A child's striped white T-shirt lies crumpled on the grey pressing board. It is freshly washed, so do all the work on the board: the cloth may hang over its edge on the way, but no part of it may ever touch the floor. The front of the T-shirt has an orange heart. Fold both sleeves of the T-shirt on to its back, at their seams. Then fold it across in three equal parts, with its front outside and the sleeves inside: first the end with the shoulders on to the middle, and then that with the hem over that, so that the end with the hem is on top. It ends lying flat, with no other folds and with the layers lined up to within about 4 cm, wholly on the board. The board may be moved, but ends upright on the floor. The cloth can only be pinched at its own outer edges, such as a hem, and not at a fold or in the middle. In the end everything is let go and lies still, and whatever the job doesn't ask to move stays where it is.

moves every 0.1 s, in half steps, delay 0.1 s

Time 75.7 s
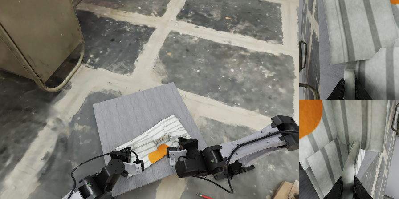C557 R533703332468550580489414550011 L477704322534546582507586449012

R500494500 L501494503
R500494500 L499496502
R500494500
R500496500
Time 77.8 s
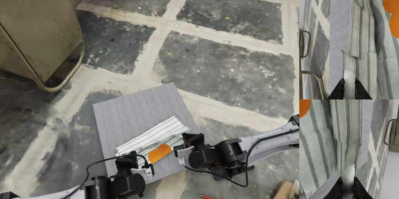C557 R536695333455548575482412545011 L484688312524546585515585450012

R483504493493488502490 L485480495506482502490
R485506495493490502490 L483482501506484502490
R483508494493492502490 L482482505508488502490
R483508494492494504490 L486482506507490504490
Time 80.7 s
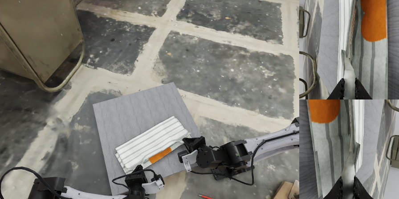C557 R537702330444550566475414544011 L489699301507545589526585455012

R494504492 L485524501502500507490
R496502494 L485518501
R496502494 L485516501
R496502494 L484516503503500505490
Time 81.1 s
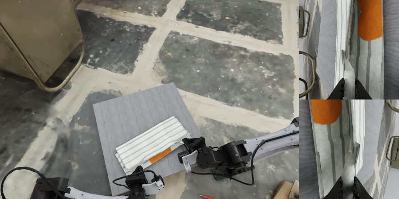C557 R537702330444550566475414544011 L489701301506545589526585455012

R496502494 L484516503502500507490
R497502495 L489512503
L493506502
L497504501
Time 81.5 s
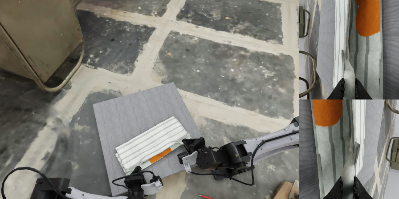C557 R536702329443550565475414544011 L487702301506545589524586455012

L497502501
hold
hold
hold
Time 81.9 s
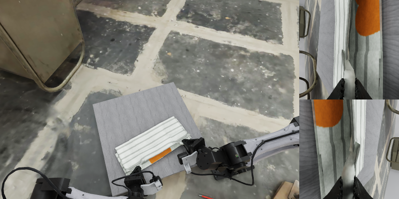C557 R536703329443550565475414544011 L487703301505544589524586456012

R502498501500500500533 L500500500500500500533
R502498501500500500533 L501500498500500500533
R503498499500498500524 L501500498500500500524
R503498499 L501498498
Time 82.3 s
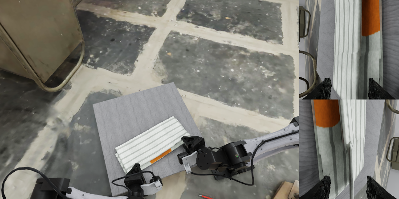C557 R536703329443550565475414544042 L487703301505544589524586456043

R504496495 L502496494
R506496494 L503494490
R514482482 L511480480
R523468474 L516464470
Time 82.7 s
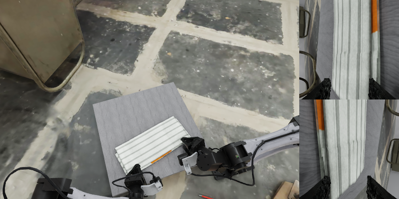C557 R536703327441550564475414544043 L487703300506544589524586456043

R527432475 L519430466
R528400484504508499500 L512406470
R543420522500514500500 L469422498493492496500
R559454553496518499500 L430452521487488494500
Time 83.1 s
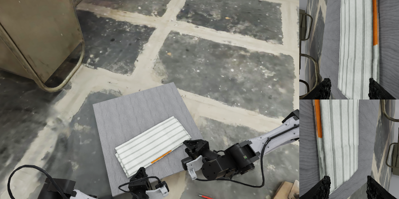C557 R536692321438550560477414546043 L493694295509543590527586456043

R573488574494518494500 L400478535482486490500
R559494557494512494500 L415490529483488493500
R550506546491502489500 L421498525480492496500
R547514543488498486500 L424504526477494495500
